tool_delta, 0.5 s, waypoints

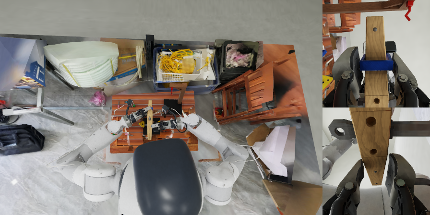R -49 1096 222, -99 0 -13, 0 100 0, 31. L -68 1092 338, 86 -1 51, 0 -100 -2, 42. Camera 1325, 0 95 30, 100 0 0

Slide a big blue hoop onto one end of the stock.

R500500500500500500482 L486500493500499500481
